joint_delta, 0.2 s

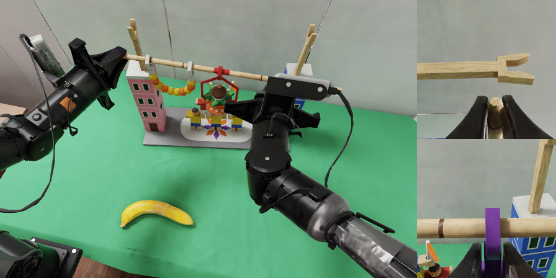R joints 51 85 -58 -86 48 102, 379 -113 306, 94 1 -33, 1 -100 0, 14. L joints -12 71 -34 13 -34 -101, 379 194 339, 94 -34 0, 0 0 100, 10. Camera 10 -66 724, 49 11 -86, 21 -98 0

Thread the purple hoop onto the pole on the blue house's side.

R500500500500500500515 L500500499503500495490
